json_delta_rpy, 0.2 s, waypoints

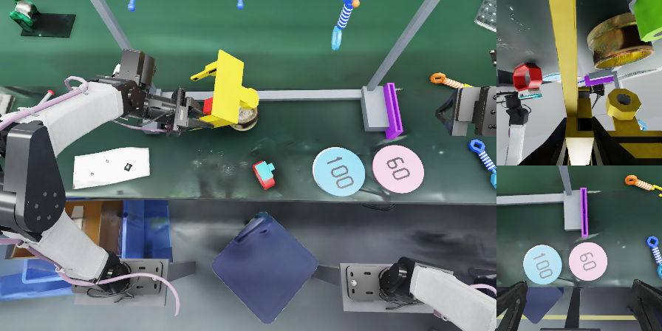R 281 -351 294, 45 3 -89, 0 -100 -3, 90. L 356 111 109, 2 -87 -50, 98 -8 17, 16. Camera 55 3 715, 30 2 -95, 2 -100 -2

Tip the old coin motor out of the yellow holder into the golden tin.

{"right": {"position": {"x": 0.0, "y": 0.1, "z": 0.1}}, "left": {"position": {"x": 0.1, "y": -0.4, "z": 4.1}, "rotation": {"roll": 2.2, "pitch": -0.6, "yaw": 0.0}, "grip": 0.00}}
